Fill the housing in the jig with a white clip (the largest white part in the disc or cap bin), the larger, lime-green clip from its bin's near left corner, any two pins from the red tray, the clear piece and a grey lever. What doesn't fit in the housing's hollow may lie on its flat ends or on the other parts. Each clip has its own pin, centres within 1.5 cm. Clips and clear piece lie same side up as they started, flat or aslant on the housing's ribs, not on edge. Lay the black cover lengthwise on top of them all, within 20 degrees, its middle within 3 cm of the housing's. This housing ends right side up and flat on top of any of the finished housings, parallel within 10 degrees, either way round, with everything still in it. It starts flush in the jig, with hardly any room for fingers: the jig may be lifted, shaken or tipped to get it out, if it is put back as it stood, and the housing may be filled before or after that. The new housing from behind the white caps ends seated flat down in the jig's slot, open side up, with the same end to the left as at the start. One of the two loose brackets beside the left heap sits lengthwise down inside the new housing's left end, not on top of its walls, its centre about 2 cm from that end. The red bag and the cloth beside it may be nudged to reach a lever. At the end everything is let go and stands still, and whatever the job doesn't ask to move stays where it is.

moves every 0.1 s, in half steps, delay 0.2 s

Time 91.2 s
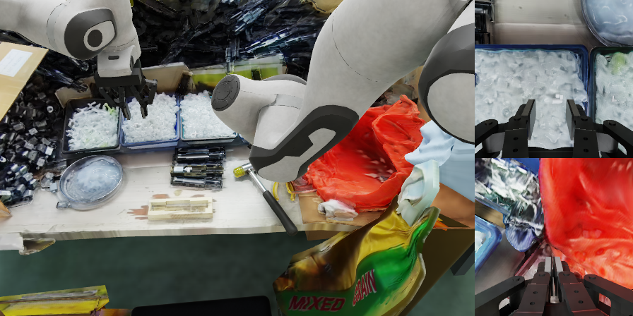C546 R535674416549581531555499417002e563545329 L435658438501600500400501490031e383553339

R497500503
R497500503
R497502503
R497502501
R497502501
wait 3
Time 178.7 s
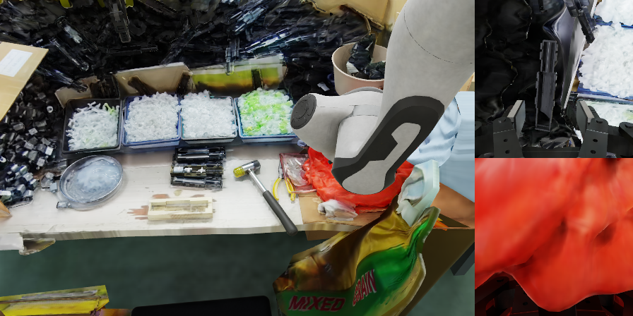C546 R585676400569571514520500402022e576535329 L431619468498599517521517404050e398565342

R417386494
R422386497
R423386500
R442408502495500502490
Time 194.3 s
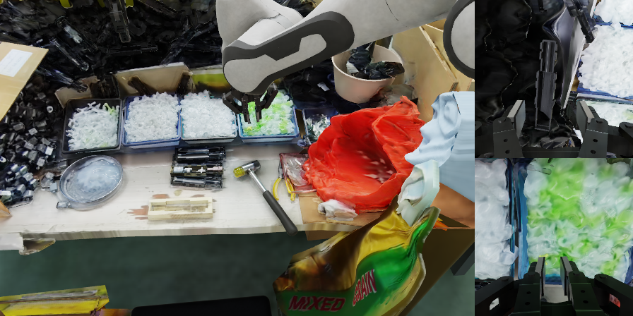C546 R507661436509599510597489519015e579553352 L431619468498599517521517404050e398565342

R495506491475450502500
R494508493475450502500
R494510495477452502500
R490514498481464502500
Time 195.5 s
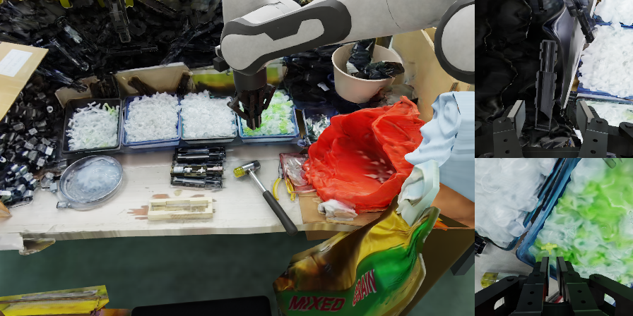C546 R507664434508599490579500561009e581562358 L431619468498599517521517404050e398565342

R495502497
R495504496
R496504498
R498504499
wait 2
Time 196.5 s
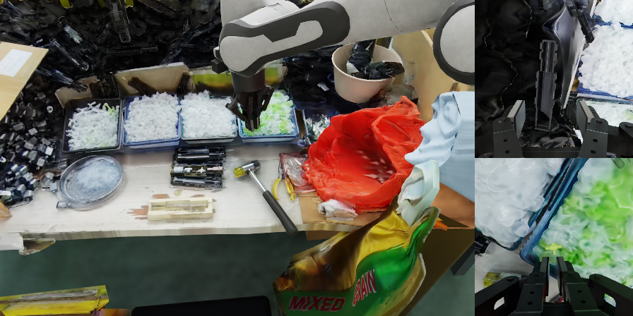C546 R507665433508599490578500562009e581562358 L431619468498599517521517404050e398565342

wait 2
R499502502
R499504502
R499506502
R499508502
R500508500
R500510500
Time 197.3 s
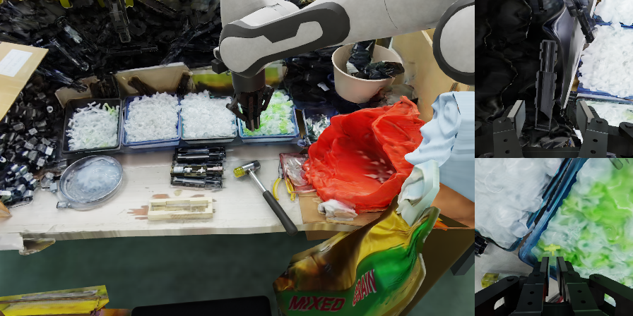C546 R507665433508599490578500562009e580562358 L431619468498599517521517404050e398565342

R500508500
R502508501
R502508501
R502508501
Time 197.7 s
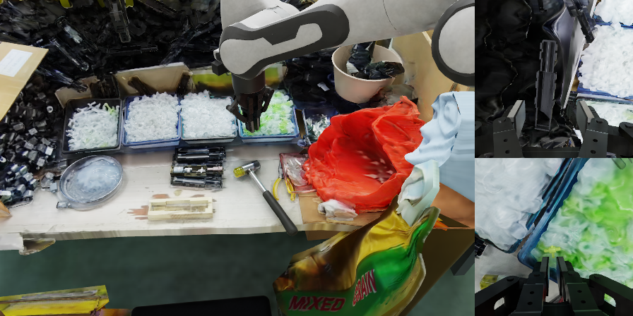C546 R507666433508599490578500562009e580563359 L431619468498599517521517404050e398565342

R500506500
R500506500
hold
hold
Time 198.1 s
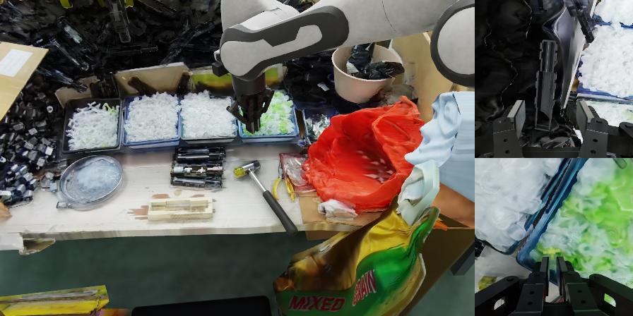C546 R507667434508599490578500562009e580563359 L431619468498599517521517404050e398565342

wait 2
R500500500500502500492
R501500498500502500492
R501500498500502500494
hold
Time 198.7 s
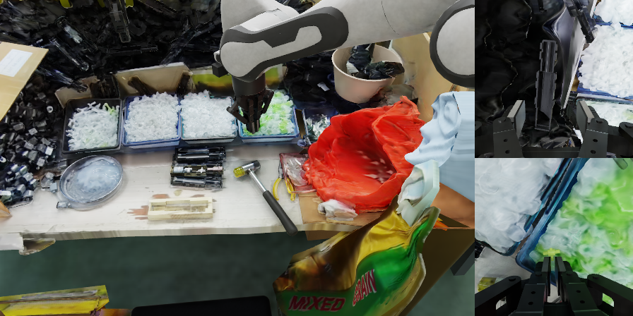C546 R507667434508599490578500562004e580563359 L431619468498599517521517404050e398565342

hold
hold
hold
hold
hold
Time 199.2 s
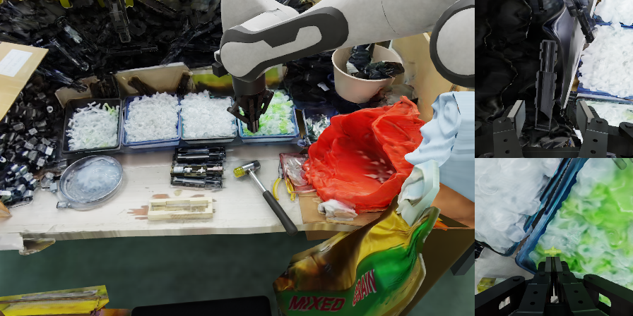C546 R507667434508599491578500562001e580563359 L431619468498599517521517404050e398565342

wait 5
R503494495
R503488493
R495472482
R488454473500504500498
R463454456499518502498
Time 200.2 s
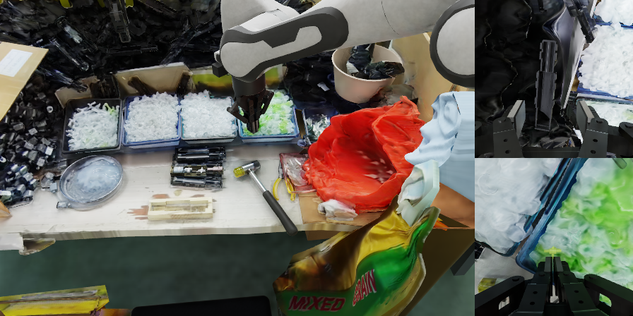C546 R507667434508599491579499562002e580563359 L431619468498599517521517404050e398565342

R443462443499530502498
R444474445497530501498
R439486441498532499498
R437492442497536501498
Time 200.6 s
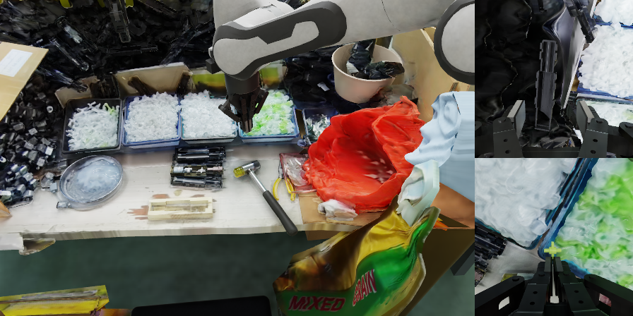C546 R503663430507599491583499556002e579560357 L431619468498599517521517404050e398565342

R448492451497534501498
R443492452497536501498
R439494452498540499498
R444494459500534500498
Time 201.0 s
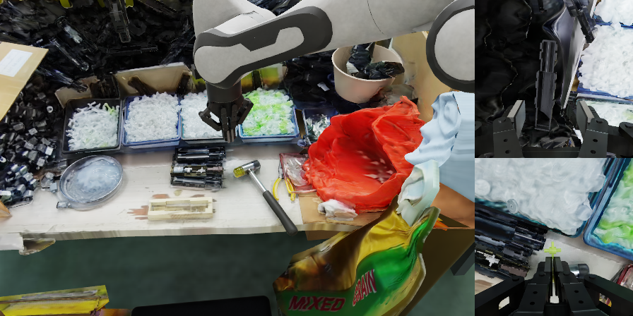C546 R491662420505599489592500539002e575560354 L431619468498599517521517404050e398565342

R437494455500536500498
R433492454499538502498
R439492461499536502498
R443502467499530502498
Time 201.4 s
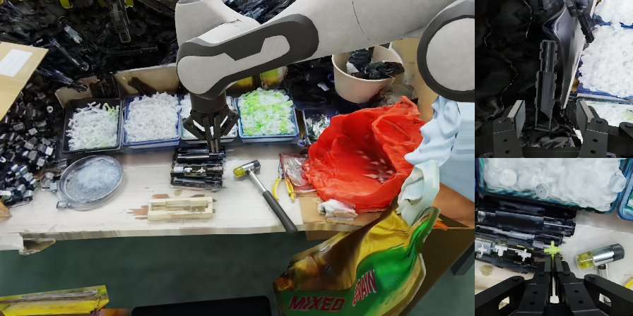C546 R483663412504599488598499521002e571560351 L431619468498599517521517404050e398565342

R449510476499526502498
R455514483499522502498
R460516490498518504498
R470522497498512504498
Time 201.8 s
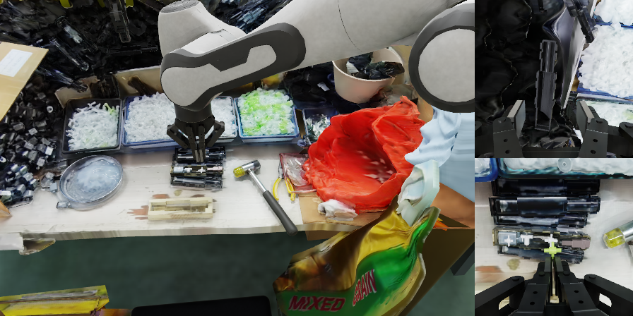C546 R475663405502599489600499506002e567560348 L431619468498599517521517404050e398565342

R480522504497508503498
R486522507
R488520508
R486518507
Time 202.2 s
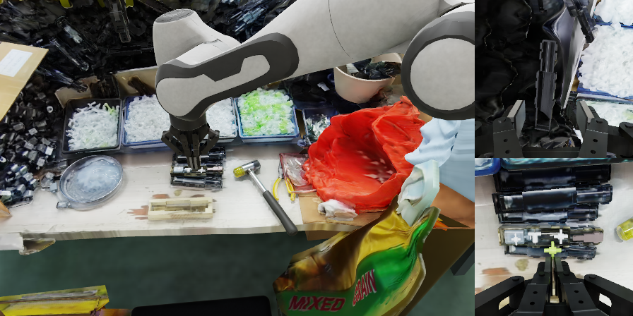C546 R473667403501599489600499500002e566562348 L431619468498599517521517404050e398565342

R486518507
R486516507
R486510507
R486504507
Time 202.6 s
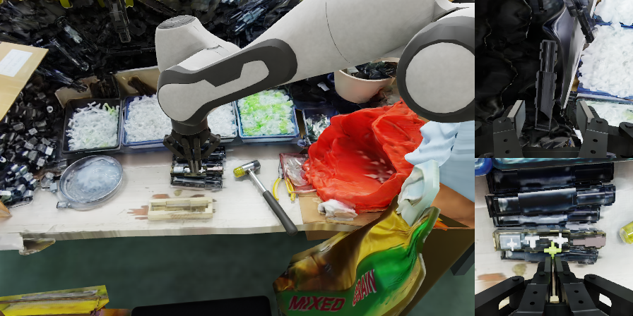C546 R473670404501599488600499500002e565563349 L431619468498599517521517404050e398565342

R484500506
R484498506
R487500505
R492500503
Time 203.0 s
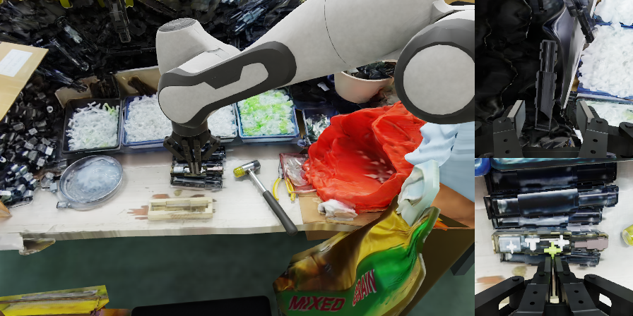C546 R473671404501599488600499499002e565564349 L431619468498599517521517404050e398565342

hold
hold
R503500499
R505498498
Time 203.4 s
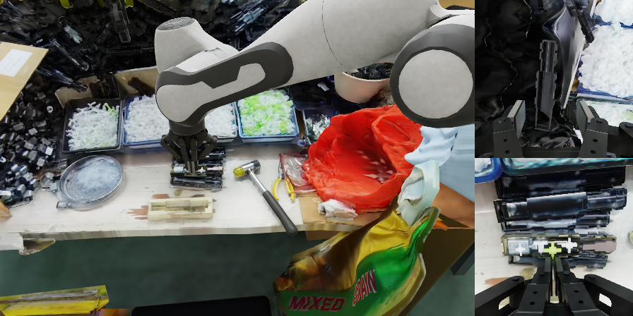C546 R471671405499599488600501499002e564566349 L431619468498599517521517404050e398565342

R503498497
R503498497
hold
hold
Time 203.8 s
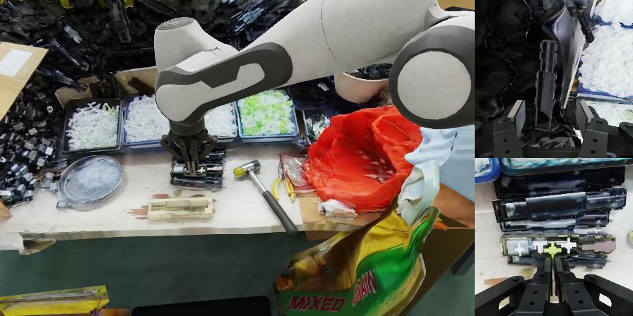C546 R471671405500599487600500499002e564566349 L431619468498599517521517404050e398565342

hold
R500502500
R499504502
R499508502
R499510502
R498514499
R499516497
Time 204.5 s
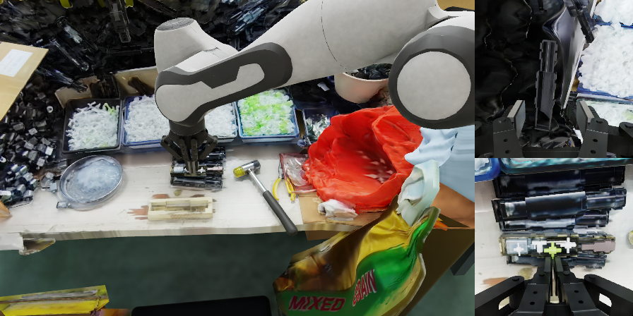C546 R471671404500599487600500499002e564566349 L431619468498599517521517404050e398565342

R498512499
R497508501
R497506503
R497504503
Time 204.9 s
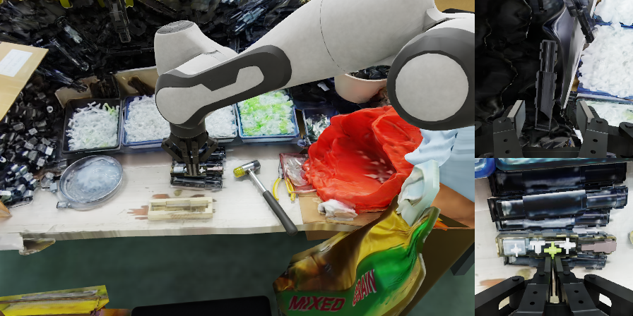C546 R472672404501599487600499499002e564567349 L431619468498599517521517404050e398565342

R497504503
R497504503
R497504503
R497504503
R497502503
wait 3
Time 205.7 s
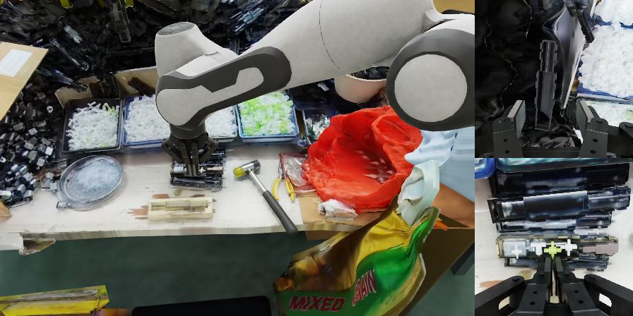C546 R471673404500599487600500499002e564567349 L431619468498599517521517404050e398565342

hold
R500500500500500500514
R500500500500500500507
R500500500500500500505
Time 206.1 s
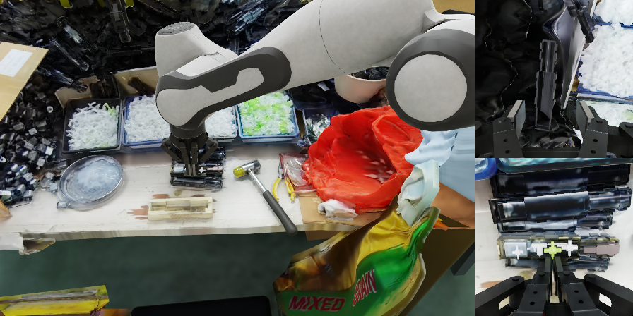C546 R471673404500599487600500499003e564567349 L431619468498599517521517404050e398565342

hold
hold
hold
hold
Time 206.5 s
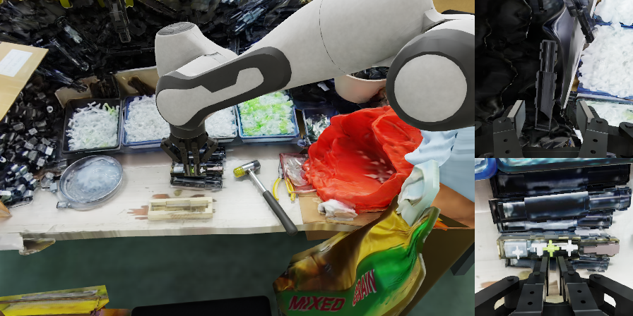C546 R471673404500599487600500499009e564567349 L431619468498599517521517404050e398565342

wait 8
R503492499
R503484497
R503458497
R503430497
R517408501
R533396504
R559410514
R582432523
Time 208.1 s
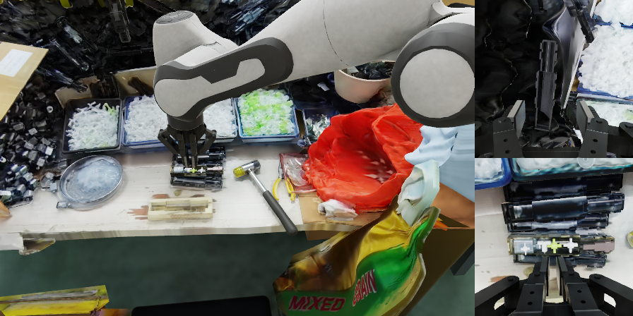C546 R470666406499599489600501499009e565564349 L431619468498599517521517404050e398565342

R593454523495500496500
R600468522495500496500
R601470520495500496500
R594470515495498497500
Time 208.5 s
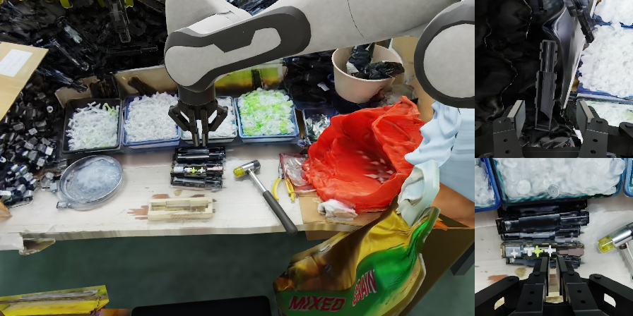C546 R478656413499600490600501499009e570558349 L431619468498599517521517404050e398565342

R594466517
R595466518
R592466516
R594466517
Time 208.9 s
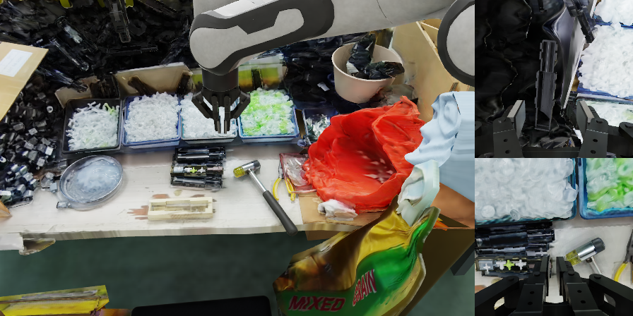C546 R490653420499599490600501499009e576554350 L431619468498599517521517404050e398565342

R595466518
R592468516
R594470517495500496500
R595470518495500496500
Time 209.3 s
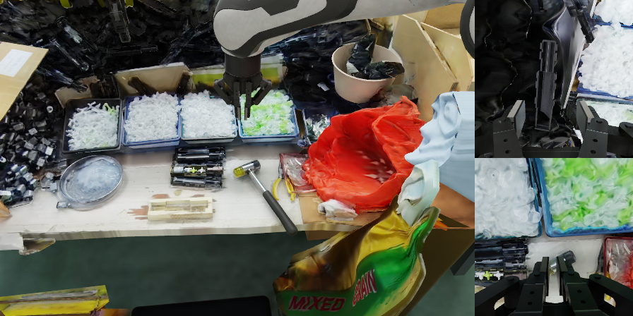C546 R502650428498599490600502500009e582550351 L431619468498599517521517404050e398565342

R592472516495500496500
R592474520502498496514
R590476524510494498514
R586478524514492498510
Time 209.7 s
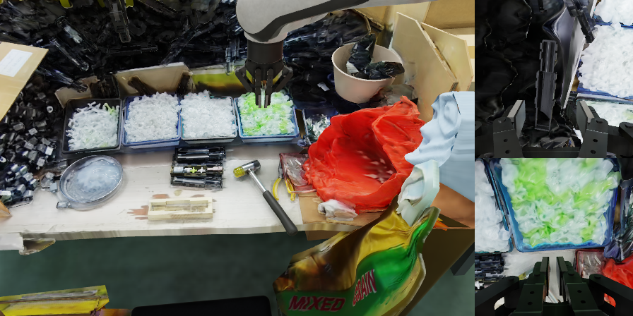C546 R513647435499600490600501499011e587548352 L431619468498599517521517404050e398565342

R588482530519490498515
R590484530521490497513
R586486529521490497514
R568488514515492496508
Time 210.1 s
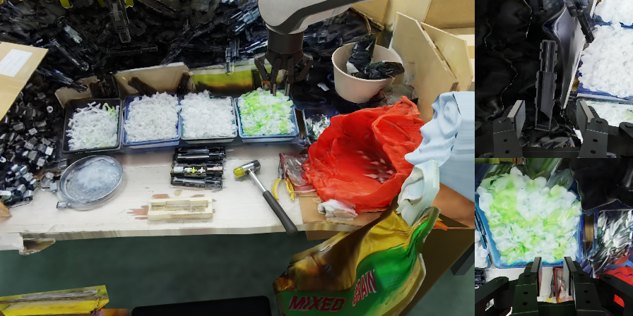C546 R524644442498600497600502503026e591544351 L431619468498599517521517404050e398565342

R560490508513494495513
R550490506511494494513
R546490506511494494510
R544492505511494496500
